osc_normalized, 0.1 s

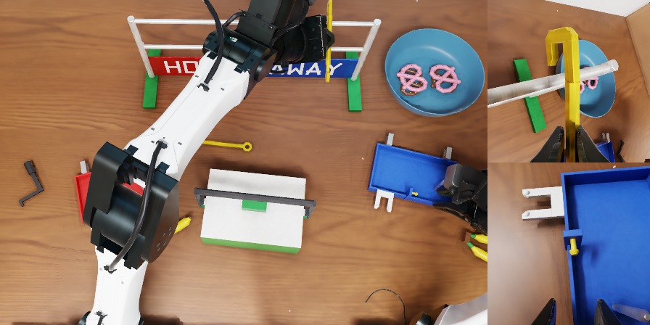R 260 -332 43, 24 63 -74, 93 -36 0, 24. L 494 -102 214, 44 -70 -57, -30 -71 64, 7. Camera 28 32 901, 33 1 -94, 1 -100 -1

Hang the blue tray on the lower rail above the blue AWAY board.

[0.002, -0.001, -0.017, 0.000, 0.000, 0.000, 0.46, 0.000, 0.000, 0.000, 0.000, 0.000, 0.000, 1.00]
